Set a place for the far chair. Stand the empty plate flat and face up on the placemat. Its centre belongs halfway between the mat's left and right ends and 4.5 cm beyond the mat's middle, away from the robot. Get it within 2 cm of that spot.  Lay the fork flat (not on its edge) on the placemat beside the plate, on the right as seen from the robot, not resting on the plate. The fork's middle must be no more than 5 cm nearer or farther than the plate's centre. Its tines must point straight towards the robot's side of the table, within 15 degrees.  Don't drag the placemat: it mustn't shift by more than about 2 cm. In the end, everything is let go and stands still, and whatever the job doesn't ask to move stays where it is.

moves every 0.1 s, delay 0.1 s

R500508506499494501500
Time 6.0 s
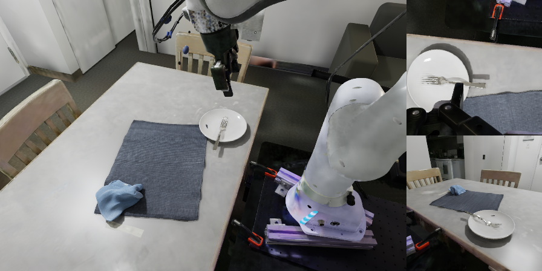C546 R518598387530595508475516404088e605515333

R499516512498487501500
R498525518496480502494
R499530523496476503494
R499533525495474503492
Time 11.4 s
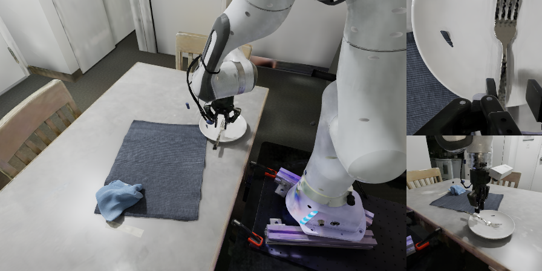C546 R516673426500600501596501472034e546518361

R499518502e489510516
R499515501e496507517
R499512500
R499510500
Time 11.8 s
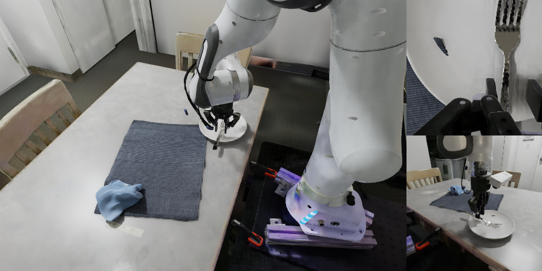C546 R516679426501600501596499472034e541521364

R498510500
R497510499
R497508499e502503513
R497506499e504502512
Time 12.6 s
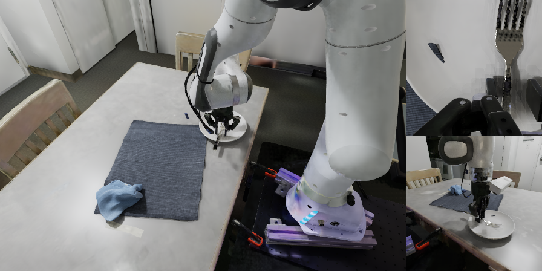C546 R516683427500600501596500472034e540523369

R498499498
R499499498
R499499498
R499498499
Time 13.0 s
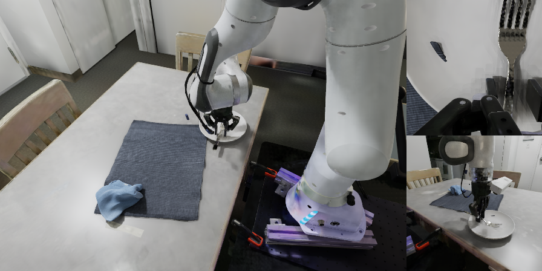C546 R516683427501600500596499473034e540523370

R500498499
R500498499
R500498499
R500498499
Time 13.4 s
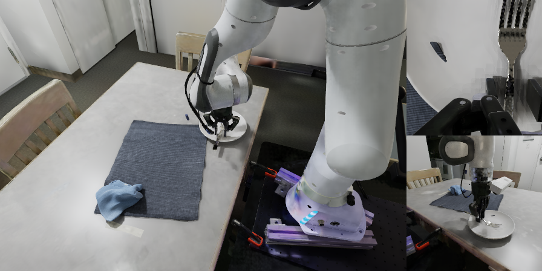C546 R516683427501600500596499472034e540523370

R500498499
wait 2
R501500498
R502500498
R502500498
R502500498
hold
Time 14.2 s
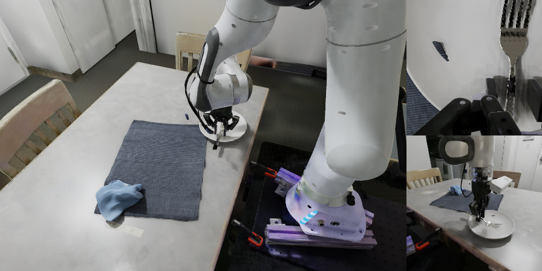C546 R515683427500600500596500472034e541523370

hold
hold
hold
hold
R500500500500500500465
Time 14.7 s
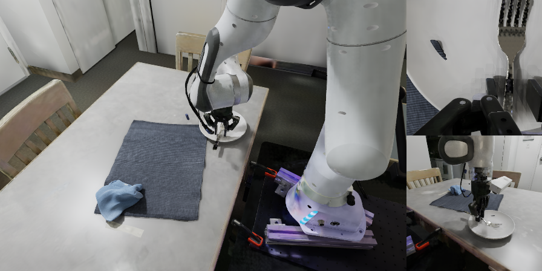C546 R516683426500600500596500472034e541523370

R500500500500500500465
R500500500500500500468
R500500500500499500477
R500500501500500500486
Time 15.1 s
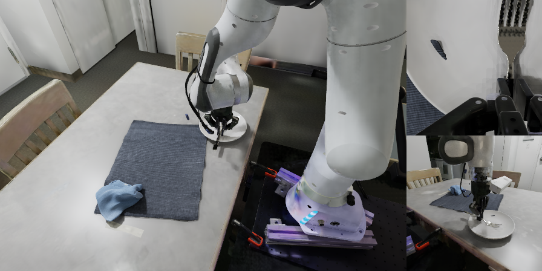C546 R516683426500600500596500472010e541523370

R500500500500499500492
R500500500500500500492
R500500500500500500492
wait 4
R499488500
R498475500
R491463499
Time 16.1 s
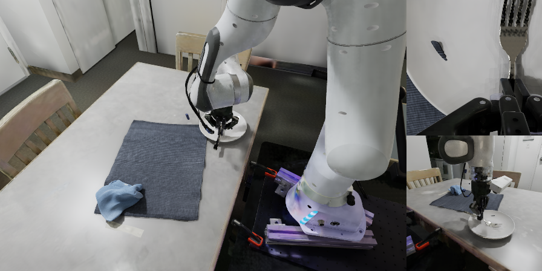C546 R516682427501600501596500473008e542522369

R484455496
R485465493
R490478493
R497491494
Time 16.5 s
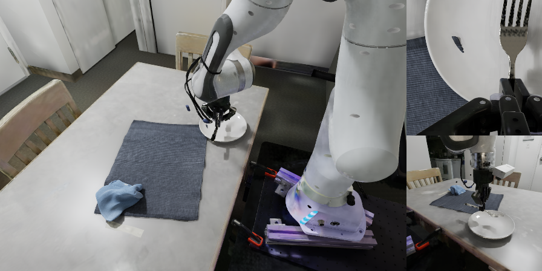C546 R512671428500600501596500473008e548518364

R501498496
R501500498
hold
hold
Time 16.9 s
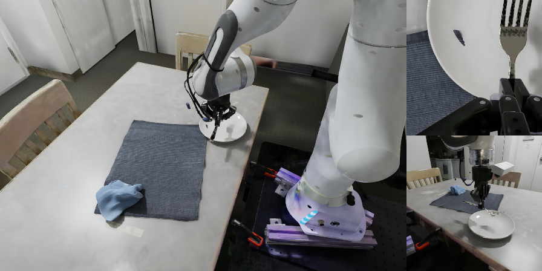C546 R512670427500600500596500473008e551516363

hold
hold
hold
R499499502
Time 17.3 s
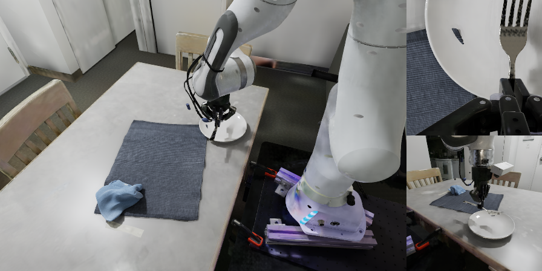C546 R512670426500600500596500472008e551516363

R499499502
hold
hold
hold
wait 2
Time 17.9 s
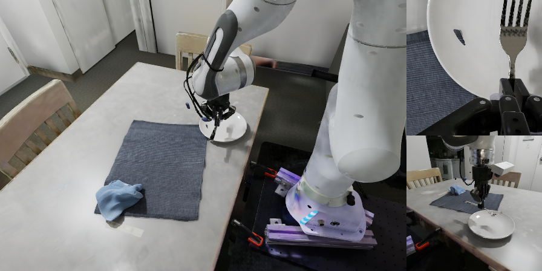C546 R512670427500600500596500472008e551516363

hold
R491501500500507500492
R482501500500514499492
R472502501500520499492
R466504502501524498492
R464506504501526497492
